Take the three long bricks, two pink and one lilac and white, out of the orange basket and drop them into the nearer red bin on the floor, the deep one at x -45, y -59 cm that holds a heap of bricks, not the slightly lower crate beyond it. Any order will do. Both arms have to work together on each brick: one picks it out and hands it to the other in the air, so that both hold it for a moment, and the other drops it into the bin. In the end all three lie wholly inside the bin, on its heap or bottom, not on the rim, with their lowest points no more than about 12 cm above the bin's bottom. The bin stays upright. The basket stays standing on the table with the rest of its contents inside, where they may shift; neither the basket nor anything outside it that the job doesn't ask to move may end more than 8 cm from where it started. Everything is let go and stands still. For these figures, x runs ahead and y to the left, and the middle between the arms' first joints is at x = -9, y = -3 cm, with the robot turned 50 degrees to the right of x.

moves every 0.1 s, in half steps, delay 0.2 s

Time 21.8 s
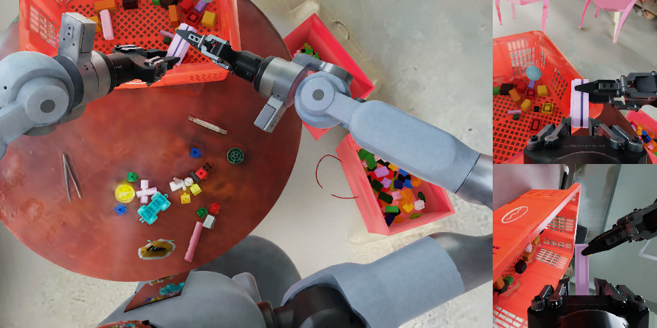C580 R469684346417521551470405490031e606644259 L468684338547573550584480449025e366612240

R500500502500500500482
R500500502500500500482
R500500502500500500482
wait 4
L500500498500500500526
L500500498500500500526
L500500500500500500522
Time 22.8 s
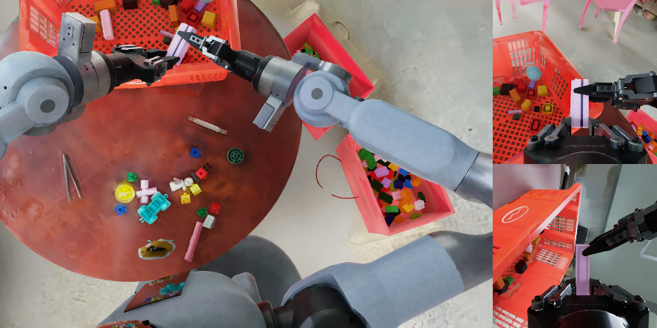C580 R469684346417521551470405490019e605643260 L468684338547573550584480450025e366612240

L498498501500500500507
hold
hold
hold
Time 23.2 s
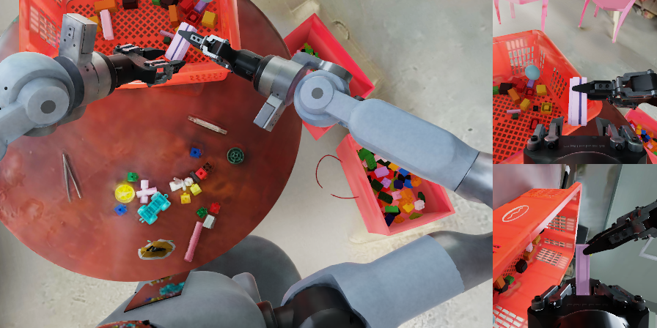C580 R469684347417521551470405490019e605643260 L468684337547573550584480449049e366612239

hold
L495492497
L490484491
R509500496498502500490 L469484492498492501500
R520500493 L451488498495488505500e501462469
R549500483495506497490 L431520530491476510496e518464492
R571502478494508492490 L413550561490464514500
